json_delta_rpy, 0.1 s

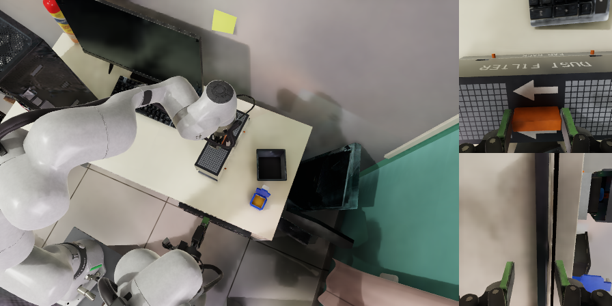R 320 -12 -41, 97 8 -21, 21 3 98, 43. L 602 63 141, 0 0 -100, 100 2 0, 50. Camera 294 -122 1147, 26 13 -96, 47 -88 1

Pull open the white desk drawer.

{"right": {"position": {"x": 1.0, "y": 0.3, "z": 0.0}}, "left": {"position": {"x": 0.1, "y": 0.6, "z": 0.0}, "grip": 0.12}}
